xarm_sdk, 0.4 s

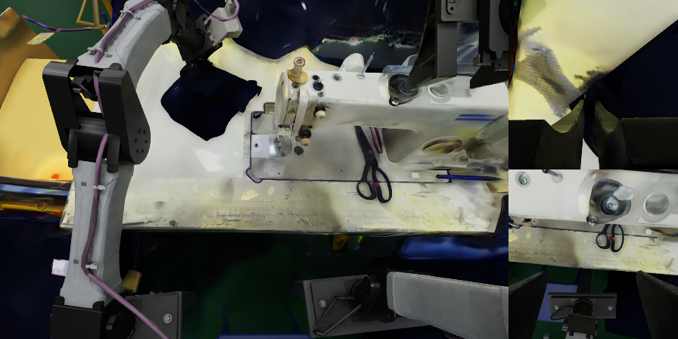R 272 -269 316, 46 1 -89, 1 -100 -1, 87. L 604 75 34, 42 -42 -81, -90 -30 -31, 10. Camera 60 3 564, 38 -7 -92, -8 -100 4
right.set_servo_cartesian([271.7, -269.0, 316.1, -179.4, -27.3, 0.1])
right.set_gripper_position(850)
left.set_servo_cartesian([603.8, 75.1, 33.6, -158.8, -30.0, -82.9])
left.set_gripper_position(96)

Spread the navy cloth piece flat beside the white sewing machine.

right.set_servo_cartesian([255.7, -248.7, 300.0, -179.9, -27.6, 8.3])
right.set_gripper_position(757)
left.set_servo_cartesian([583.9, 84.2, 39.0, -162.4, -34.3, -79.0])
left.set_gripper_position(0)
